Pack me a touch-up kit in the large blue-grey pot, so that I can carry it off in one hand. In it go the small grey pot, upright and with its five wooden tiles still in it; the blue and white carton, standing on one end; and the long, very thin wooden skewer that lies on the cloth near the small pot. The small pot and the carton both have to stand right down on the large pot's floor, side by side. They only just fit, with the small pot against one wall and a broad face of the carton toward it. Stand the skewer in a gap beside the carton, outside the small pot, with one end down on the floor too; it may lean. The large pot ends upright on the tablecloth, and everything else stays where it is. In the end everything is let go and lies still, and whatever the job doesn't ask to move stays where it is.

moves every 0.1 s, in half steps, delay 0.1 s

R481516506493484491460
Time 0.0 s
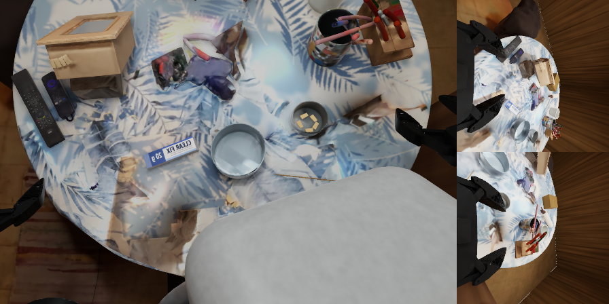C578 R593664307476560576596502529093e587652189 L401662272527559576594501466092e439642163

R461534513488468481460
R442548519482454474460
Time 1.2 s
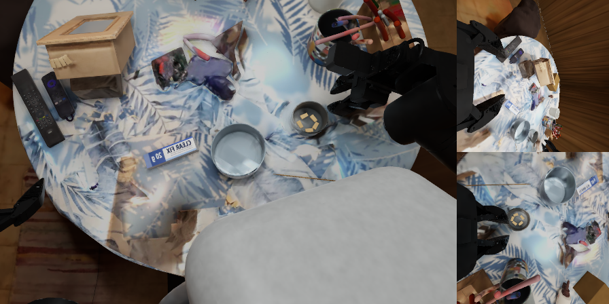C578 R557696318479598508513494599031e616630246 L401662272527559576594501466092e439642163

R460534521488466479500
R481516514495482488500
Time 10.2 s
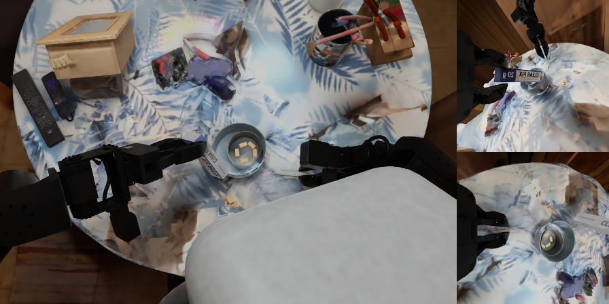C578 R543707274464593505512499599012e627630222 L484674286568561541426558534038e391619195

L543484496547554518490
L541490495546552520490
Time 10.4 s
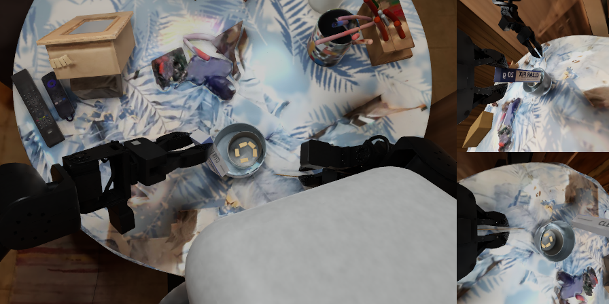C578 R543707274463593505512499599012e627630222 L489672286572559538434541562038e391618199

L541494495545550518490
L541498493543550516490
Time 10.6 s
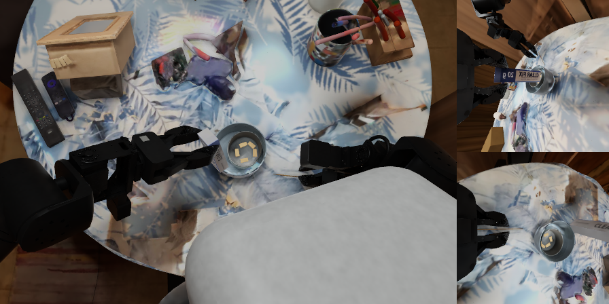C578 R543707274463593505511499599012e627630222 L492671286573558535441529575038e390618202

L537504493539546515490
L533506493533540515490
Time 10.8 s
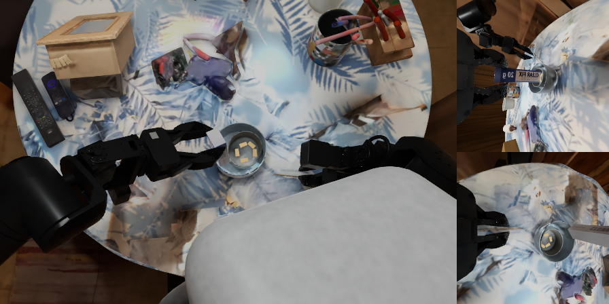C578 R543707274463593505511499599012e627630222 L496671286576557531457509590038e390618205

L519504494517522507490
L508502497504506500490
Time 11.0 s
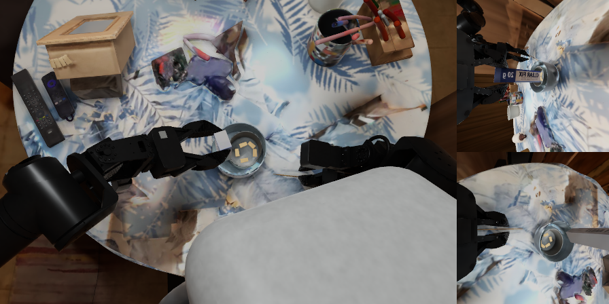C578 R543707274463593505511499599012e627630222 L498671286577558528464501593038e391619207

hold
hold
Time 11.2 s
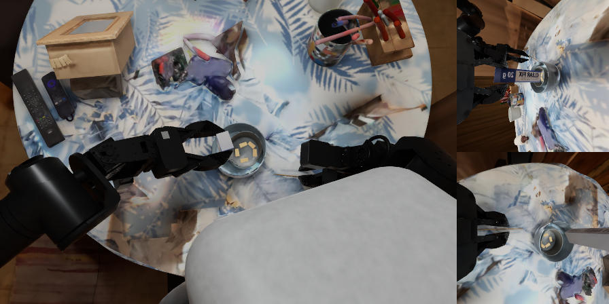C578 R543707274463593505511499599012e627630222 L499672286577557528466501594038e391619207

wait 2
R492520499500500500510 L498512502500502502490
R486540501500500500510 L496526504500504502490
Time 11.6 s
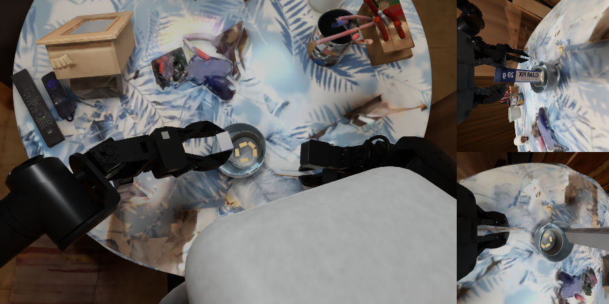C578 R542708274463593505511499599014e626631222 L498673286577558527466500594038e391619207

R484552497498500500508 L496534502
R486550501 L494538498
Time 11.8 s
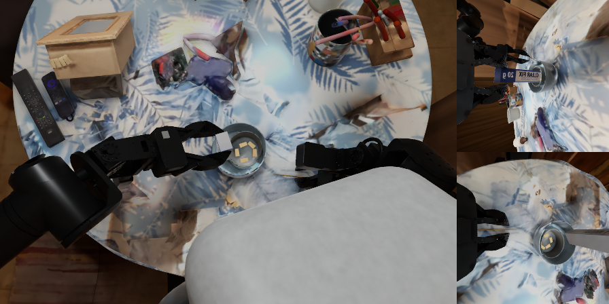C578 R541713274463593505511499599021e625633222 L498676286577558527467500595038e391620207

R490536501 L496540496
R496524502 L498544496
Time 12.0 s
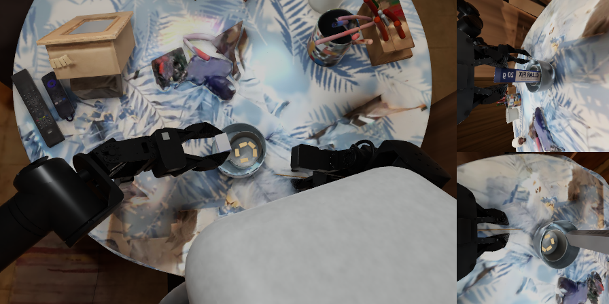C578 R539717273463593504511500599021e623634222 L497679286577558527467500595038e392621207

R500512502 L500548496
R500506502 L502554496
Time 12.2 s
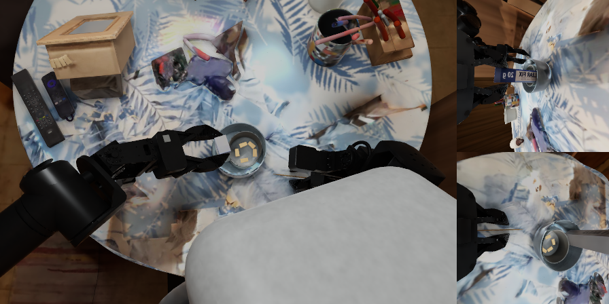C578 R539718274463593505511500599021e623635222 L497683286577558527468500595038e393622207

R502504500 L502544498
R502504500 L502532498
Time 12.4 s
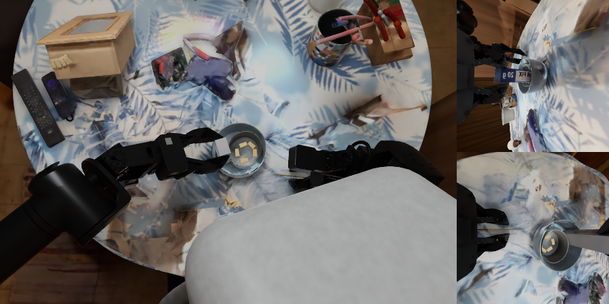C578 R539718274463593505511499599021e623635222 L497689286577558526467500595038e394625206

R504504498 L502514500500500496490
R504504498 L504508500501500492490
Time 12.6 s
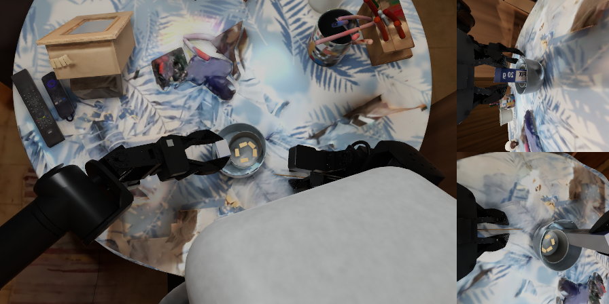C578 R539718274463593505511499599021e623635222 L498690286578557527468500595038e395626206

R502504500 L504508500
R502504500 L502510500
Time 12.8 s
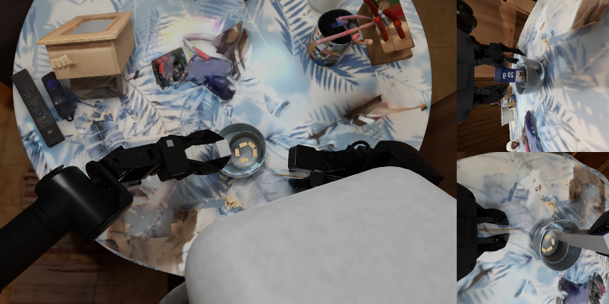C578 R539718274463593505511499599021e623635222 L498690286579555527468501595038e395626205

R504504498 L502504498
R504504498
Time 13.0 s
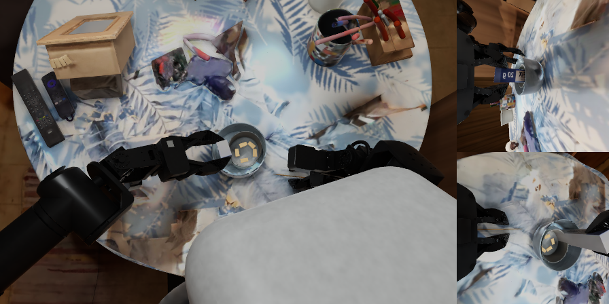C578 R539718274463593505511499599022e623635222 L498691286579555527467501595038e396627205

R504504498
R504504498
R504504498
R504504498
R504504498
R504504498
R504504498
R504504498
R504504498
R504504498
R504504498
R504506498498500498479 L502500500500500500523
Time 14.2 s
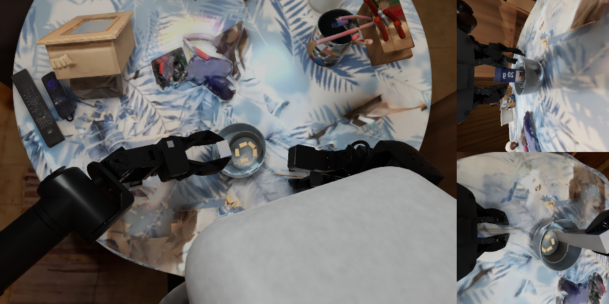C578 R539718274463593505511499599022e622635222 L498691286579555527467501595038e396627205

R504506498498500498479 L502500500500500500523
R504506498500500498485 L500500500500500500519
